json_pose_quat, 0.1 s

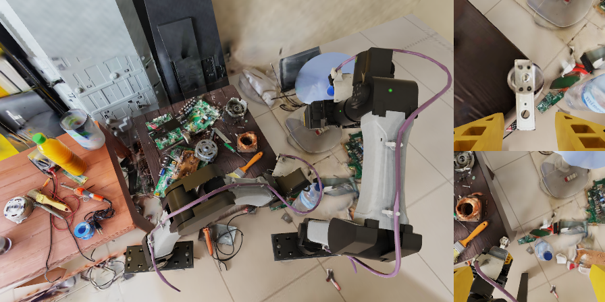R 268 -277 298, 45 -1 -89, -3 -100 0, 93. L 230 -179 12, 61 -25 -75, -40 -92 -2, 37. Camera -97 14 843, 47 -2 -88, -8 -100 -2
{"right": {"position": [0.268, -0.277, 0.298], "rotation": [0.003, 0.972, -0.014, 0.233], "gripper": 0.093}, "left": {"position": [0.230, -0.179, 0.012], "rotation": [0.062, 0.916, -0.195, 0.345], "gripper": 0.037}}

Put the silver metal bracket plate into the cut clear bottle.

{"left": {"gripper": 0.000}}
